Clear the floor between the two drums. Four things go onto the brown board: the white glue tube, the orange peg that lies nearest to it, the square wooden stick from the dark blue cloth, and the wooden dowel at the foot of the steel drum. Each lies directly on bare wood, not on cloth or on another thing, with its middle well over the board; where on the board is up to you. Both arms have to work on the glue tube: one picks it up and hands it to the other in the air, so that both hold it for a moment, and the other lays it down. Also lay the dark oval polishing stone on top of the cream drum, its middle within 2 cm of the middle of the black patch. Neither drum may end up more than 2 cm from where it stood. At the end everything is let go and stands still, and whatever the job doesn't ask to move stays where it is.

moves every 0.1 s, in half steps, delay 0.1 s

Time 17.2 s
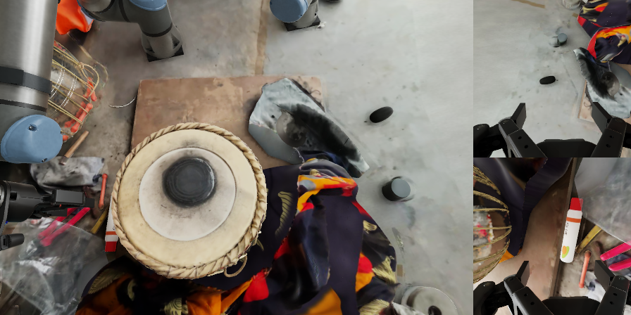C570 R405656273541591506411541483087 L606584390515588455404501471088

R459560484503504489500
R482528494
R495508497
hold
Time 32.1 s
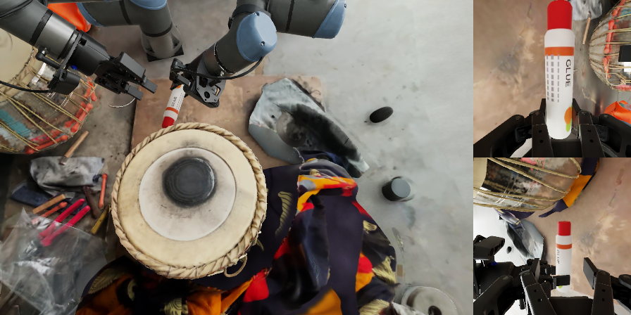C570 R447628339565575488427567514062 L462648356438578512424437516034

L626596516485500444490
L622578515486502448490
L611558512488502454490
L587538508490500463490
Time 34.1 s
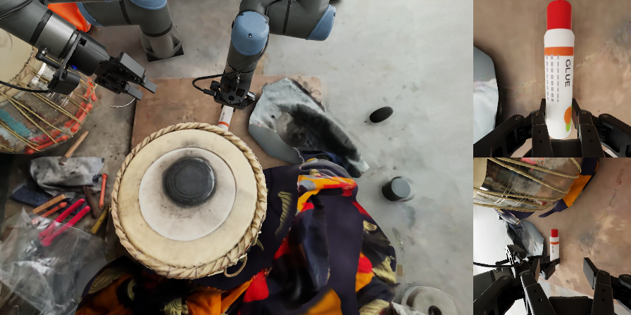C570 R447628339565575488427567514062 L494675360482598500404483522038

L500504500502500499512
L500500500
L500494500
L500482500
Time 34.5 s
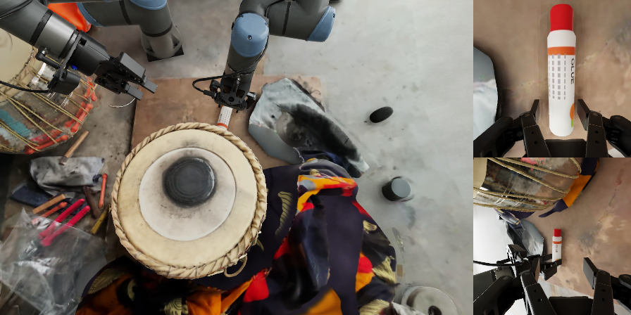C570 R447628339565575488427567514062 L494676360483598501404483522054

L500472500
L499464498
L499464498
L499464498
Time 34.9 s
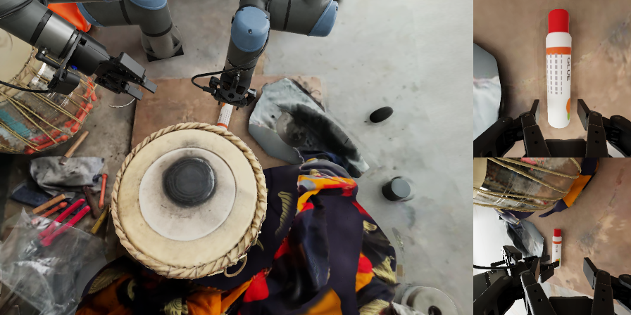C570 R447628339565575488427567514062 L494671360483598501404483522054

L500466500
L500478500
L500488500
hold
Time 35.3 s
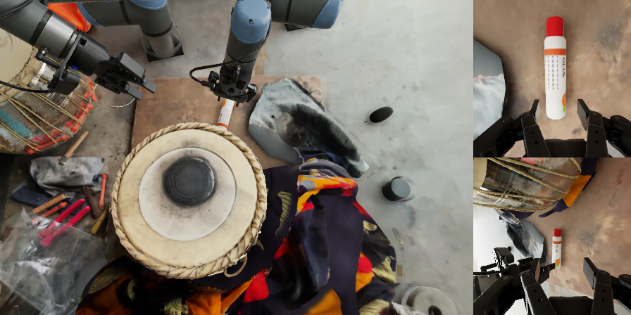C570 R447628339565575488427567514062 L494666360483598501404483522054

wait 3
L514496490501492502500
L550490470502474506500
L601480444505448511500
L649470429510424516500
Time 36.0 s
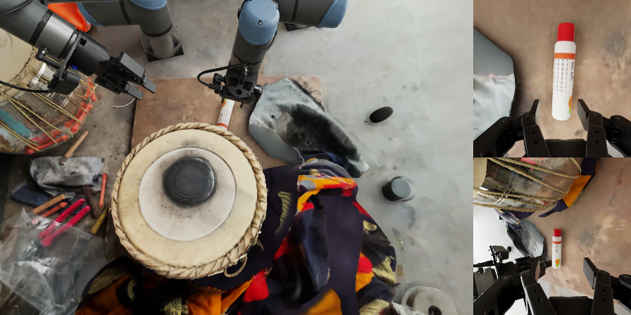C570 R447628339565575488427567514062 L499665356480598500403481512054

L685464424511410520500
L705458429513402524500
L709458444511404524500
L693462463510414522500
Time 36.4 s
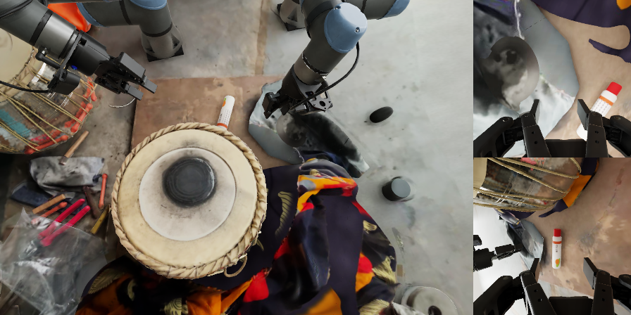C570 R447628339565575488427567514062 L533658343470595493415470456054

L658468479507432517500
L601478490503456512500
L545490496502480506500
L510498499
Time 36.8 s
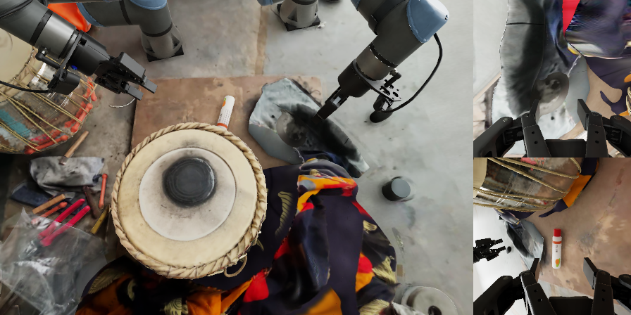C570 R447628339565575488427567514062 L559653339465592483442465426054

hold
hold
hold
L515506500503492503500
L556522502511474510500
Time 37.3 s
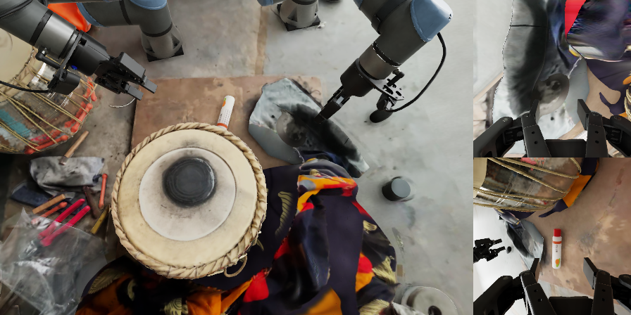C570 R447628339565575488427567514062 L560653339465592483444465425054

L616542508520450522500
L667560520529428532500
L696570537534414541500
L707572554537406544500
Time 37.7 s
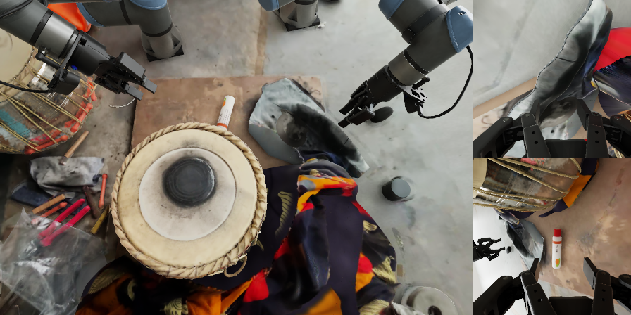C570 R447628339565575488427567514062 L582661342457589483477471407054

L702568568535408546500
L677558573530416544500
L639546564522432536500
L587530545513456524500
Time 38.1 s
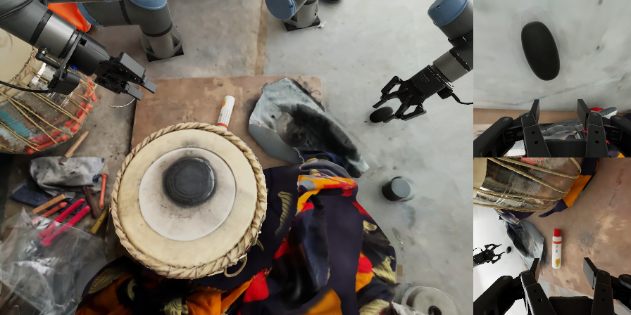C570 R447628339565575488427567514062 L617673354446579473536493407054

L539512521505482511500
L508504506
hold
hold
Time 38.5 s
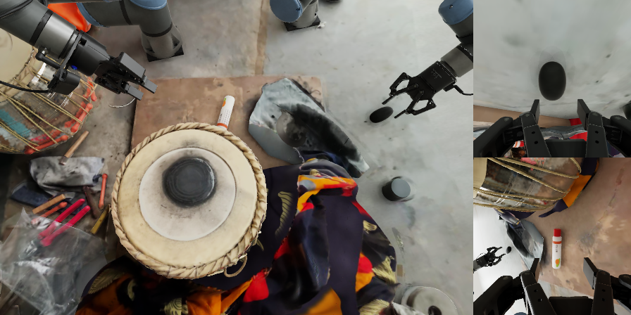C570 R447628339565575488427567514062 L625675358444576468549500413054

hold
L497512503500500500511
L497520505500500500511
L496526507500500500511
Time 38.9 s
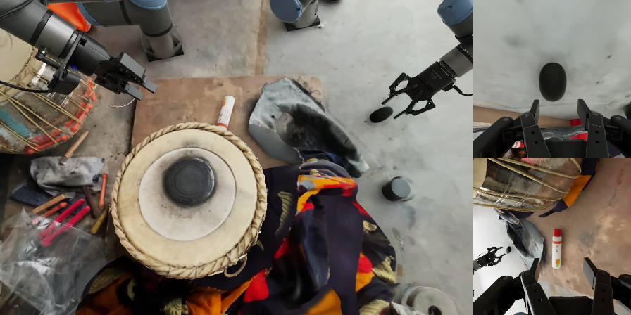C570 R447628339565575488427567514062 L624676358444576468549500413060

L498526509
L498528509
L500526506
L499518504
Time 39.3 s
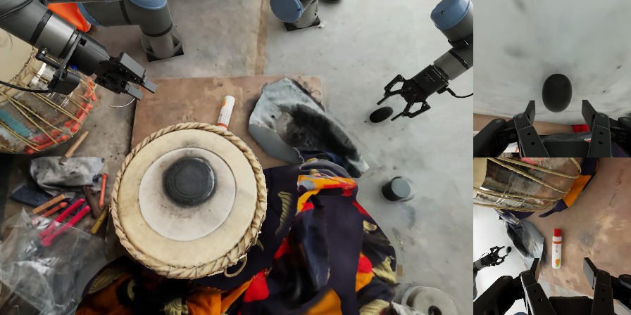C570 R447628339565575488427567514062 L624681359444576468549500413066

L501514502
L500512500
L500512500
L500510500
